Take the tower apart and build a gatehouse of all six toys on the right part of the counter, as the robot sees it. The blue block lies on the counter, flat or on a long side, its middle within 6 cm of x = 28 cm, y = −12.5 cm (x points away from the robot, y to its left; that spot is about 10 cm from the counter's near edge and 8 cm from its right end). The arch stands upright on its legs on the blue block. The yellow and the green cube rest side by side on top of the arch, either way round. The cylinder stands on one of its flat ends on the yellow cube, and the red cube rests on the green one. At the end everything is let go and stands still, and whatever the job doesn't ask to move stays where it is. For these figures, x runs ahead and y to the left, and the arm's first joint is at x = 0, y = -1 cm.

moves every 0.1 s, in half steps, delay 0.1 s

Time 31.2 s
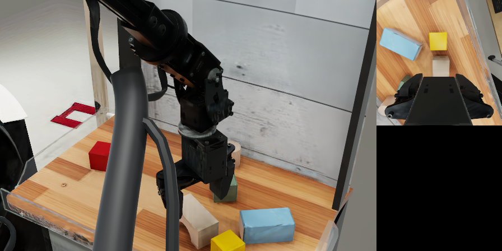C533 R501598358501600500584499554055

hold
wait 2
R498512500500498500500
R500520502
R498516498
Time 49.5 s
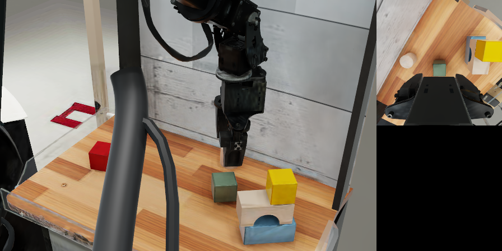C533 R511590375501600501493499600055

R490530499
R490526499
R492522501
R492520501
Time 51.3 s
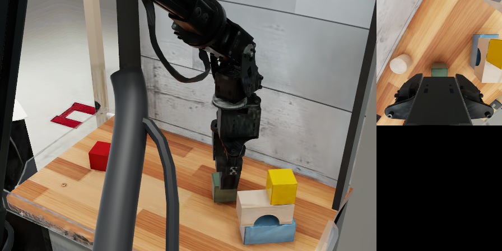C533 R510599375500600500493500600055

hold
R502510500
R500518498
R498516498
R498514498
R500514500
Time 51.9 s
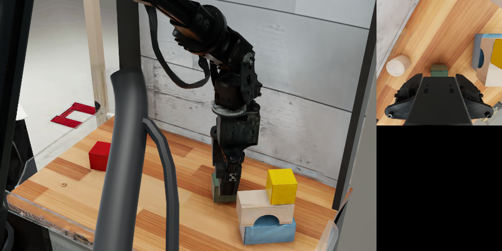C533 R510601375500600500493500600055

R500516500
R500512500
R500512500
R500514500
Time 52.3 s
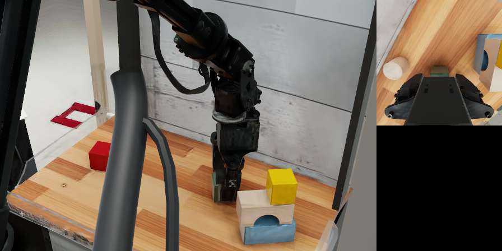C533 R510604375500600500493500600055

R500512498
R498508498
hold
hold
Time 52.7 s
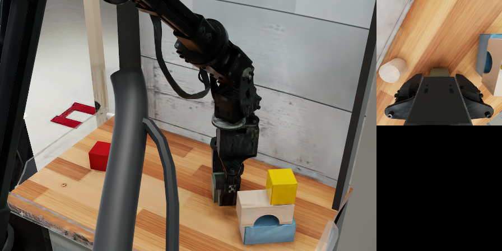C533 R510606375500600500493500600055

hold
R500500500500502500463
R500500500500502498463
R500498500500500498475
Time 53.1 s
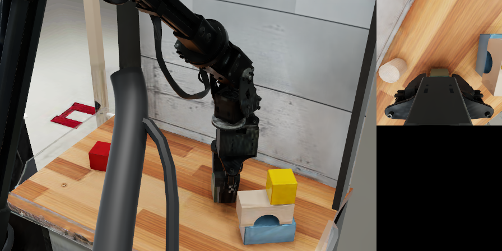C533 R510606375500600500493500600036

R500500500500500500491
R500500500500500500491
R500500500500500500491
R516468504505500495490
R531436508509498491490
R522432503505500495490
R508432499
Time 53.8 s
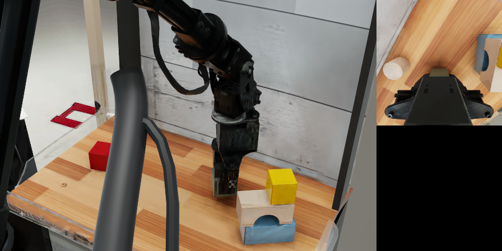C533 R510602375501600501493499600028

R510426489
R513414482503500496490
R518426460
R520448442501500496490
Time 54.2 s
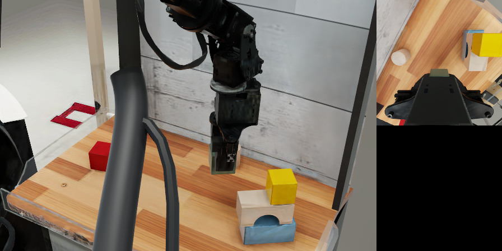C533 R510590372500600501493499600028

R517466450
R514484447496500501490
R512492447
R510492457
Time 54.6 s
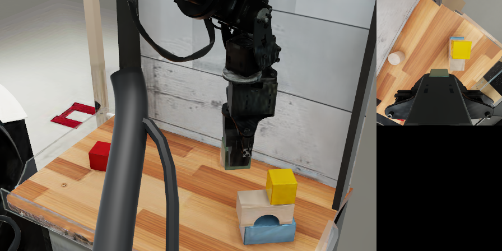C533 R513585364501600502492498600028

R513500467498502502490
R516506472
R514506476
R510510483
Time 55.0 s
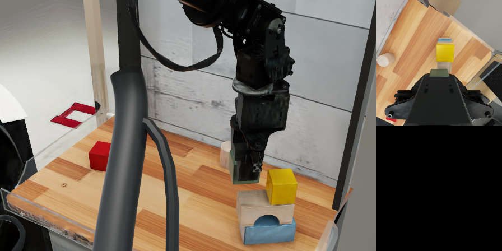C533 R514585358500600501493499600028

R508512489
R509514493498498500490
R509512493
R507514495
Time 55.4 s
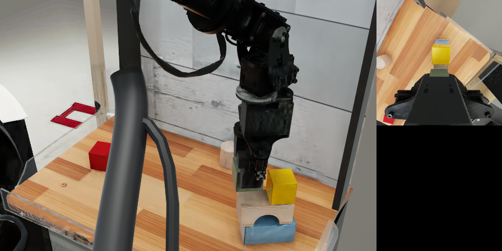C533 R515587357500600501493499600029

R507514495
R505510495
R505506495
R505502495
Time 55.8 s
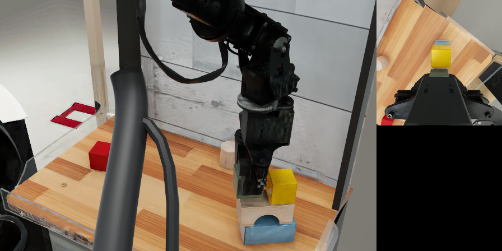C533 R515589357500600501493499600029

R505500495
R505500495
R505500495
R505500495
R503500496
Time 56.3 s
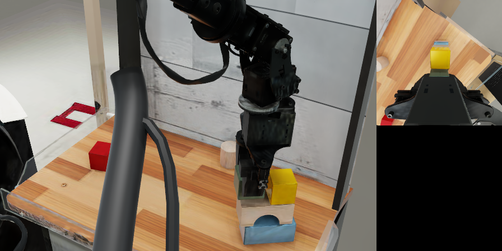C533 R516589357500600501493499600029

hold
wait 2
R500504500
R500510500
R500512500
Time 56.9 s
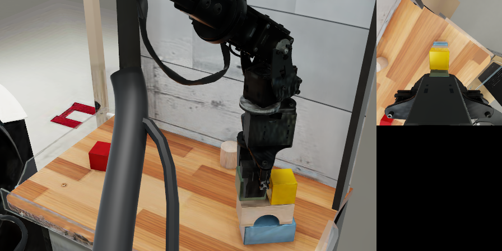C533 R516589357500600501492499600029

R498514498
R500508500
R498504500
hold
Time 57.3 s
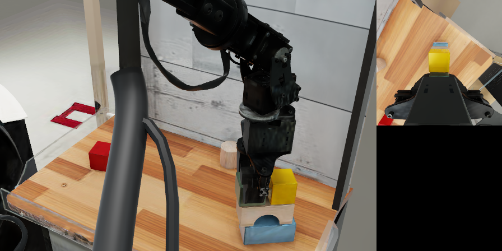C533 R516591357500600501492499600029

hold
R500502500500500500529
R498502498500500500529
R498502498500500500521
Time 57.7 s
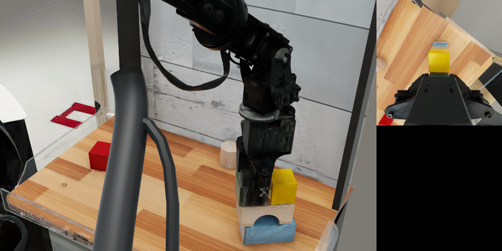C533 R516591357500600501492499600044

R500500500
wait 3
R505468511503498494500
R507436523508494489500
R507432521506492489500
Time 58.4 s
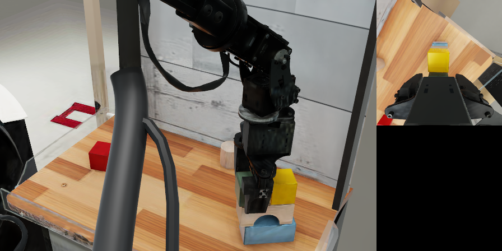C533 R516591356500600500492500600055

R508430515505492491500
R505444533506482487500
R505456547507472481500
R497484562505464482500
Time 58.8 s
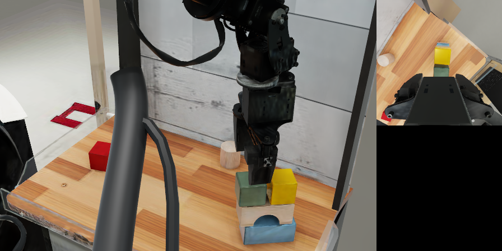C533 R516582358505600501484499599055

R490508567502464484500
R492514572506464483500
R492514572508464483500
R492512570510464483500
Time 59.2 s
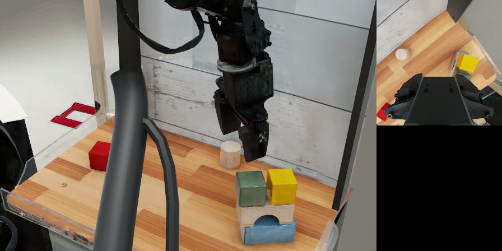C533 R514583369515599506461500592055

R492512570510464483500
R492516568512466484500
R492518568512466486500
R492524559512468488500
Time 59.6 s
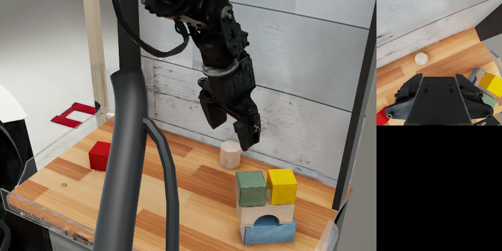C533 R513587380523596517440500580055

R493530550512472490500
R495518534509482493500
R497520520508486497500
R500522516508486497500
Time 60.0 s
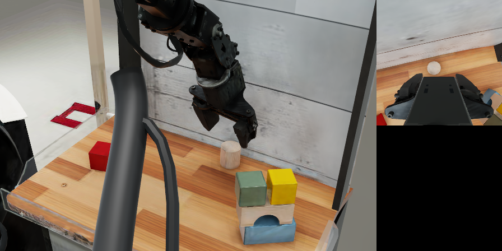C533 R513592388526593527426501568055

R501522510507490497500
R498524502504494499500
R498520500504496503500
R498518498504498503500
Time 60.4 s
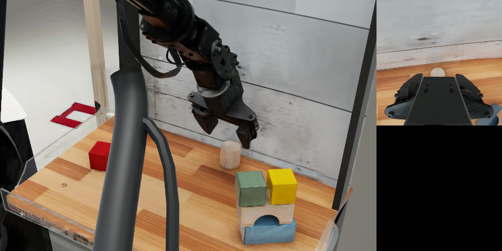C533 R513595391527590534420501560055

R498512500
R501514496
R500514500
R498514500
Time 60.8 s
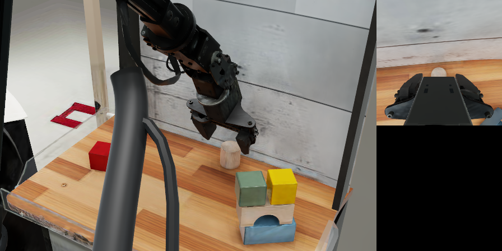C533 R513597391526590536419500559055

R498508500
R498504500
hold
hold
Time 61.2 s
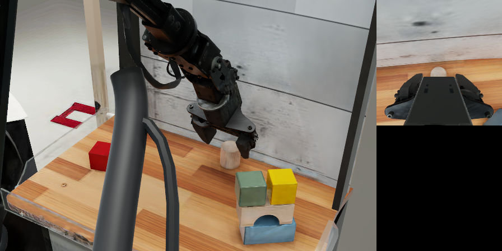C533 R513599391526590535419500559055

R507502511504502499500
R511504520506502499500
R512504518
R508508511
R507508511
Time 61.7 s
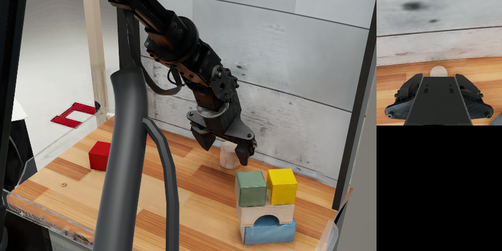C533 R512602391525590535419500559055

R507506511
R507506511502502500500
R508506513
R510506516
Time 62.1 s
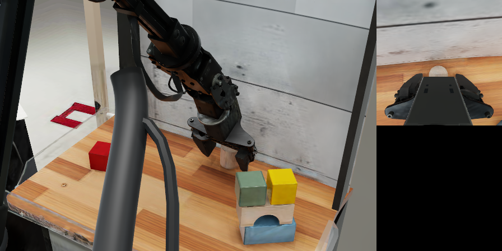C533 R513605391525591534419500559055

R510500516
R510494516506502499500
R508492513506502499500
R508490513
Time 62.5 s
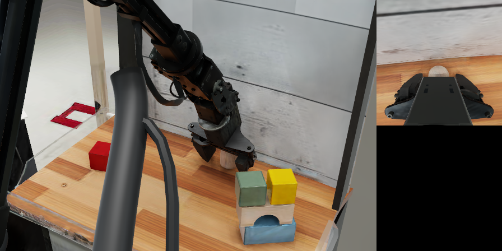C533 R513607391524591534419499559055

R510488514
R508490513
R508490513
R505492509
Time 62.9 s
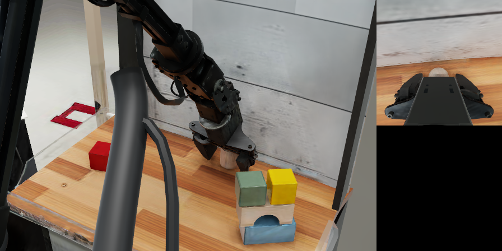C533 R513606392525591535419499559055

R505494507
R501498504
hold
hold
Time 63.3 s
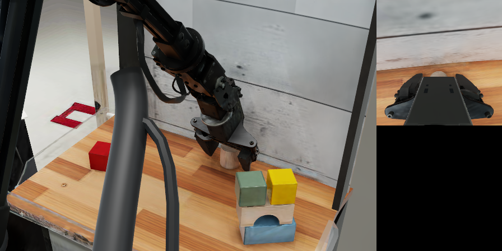C533 R514606393525590536420499559055

hold
R500500500500500500463
R500500500500500500462
R502498500500500500475
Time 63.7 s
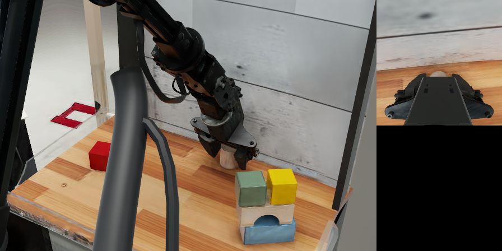C533 R514606393525590536420499559036

R500500500500500500491
R500500500500500500491
R500500500500500500491
R495474507500498498490
R488446514503494496490
R490434511503498496490
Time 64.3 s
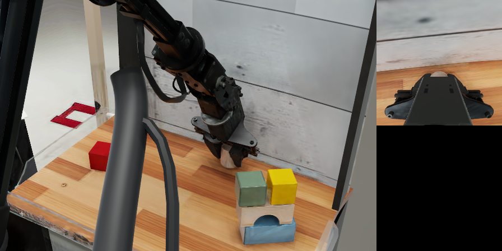C533 R514605393525590536420498560028

R495432505503504494490
R499430494501518496490
R504426484500530498490
R509430467501532496490
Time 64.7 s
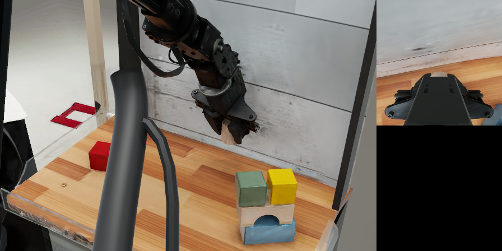C533 R514593392529590533428498569028

R513440449498534498490
R514462431494534499490
R511476425494532499490
R506492440494522501490
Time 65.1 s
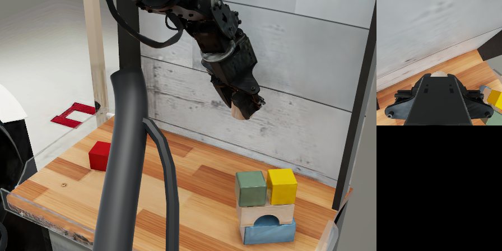C533 R517581386537589528445497584028

R508492441494522501490
R512490429494530501490
R516488419494536501490
R517486420494536501490
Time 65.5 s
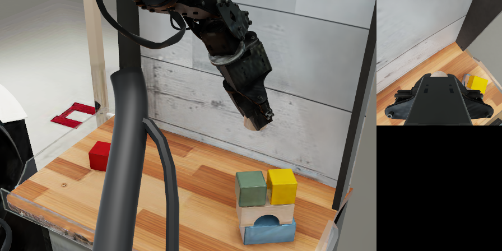C533 R520578375541589519463497593028

R517494426494532501490
R516504434494528501490
R507506452494518501490
R504510460496516501490
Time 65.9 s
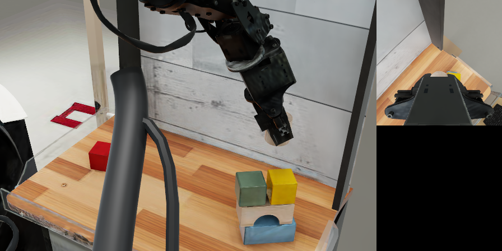C533 R525576364544589510483497598028

R503510462496516501490
R503508468496510501490
R499516478494504501490
R494524483494500501490
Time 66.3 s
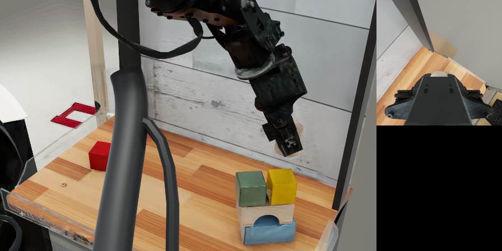C533 R527576360544589507492496600028

R494526483493500503490
R494520487
R493520489
R493524489
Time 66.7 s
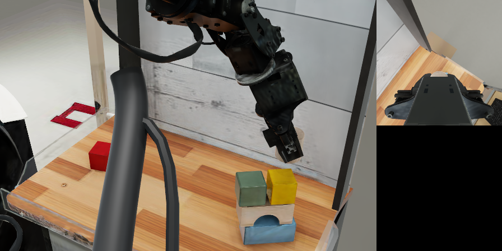C533 R527577359544589506493497600028

R493528489493500503490
R493526489493500503490
R492518489493498503490
R492514489496498501490
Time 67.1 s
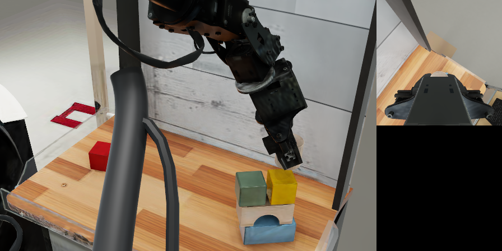C533 R527580359544590506493497600028

R493512489
R493512489494498501490
R493510489494498501490
R493510489
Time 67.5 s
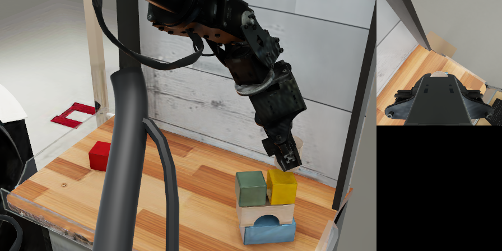C533 R527580358544590506493497600028

R495508493
R497504495
R498502498
hold
